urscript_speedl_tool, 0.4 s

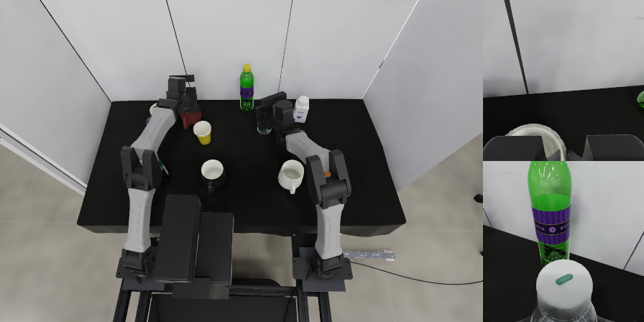R 81 853 671, -38 39 84, 91 1 41, 58. L -209 854 728, 22 62 75, 98 -16 -15, 8. Camera 934, -2 88 48, 100 2 0

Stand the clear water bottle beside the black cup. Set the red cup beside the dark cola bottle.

speedl(in_tool([0.001, -0.009, -0.013, 0.01, 0.00, 0.00]), a=5) # right
rq_move(196) # right
speedl(in_tool([-0.009, 0.002, -0.028, -0.01, -0.02, 0.00]), a=5) # left
rq_move(254) # left
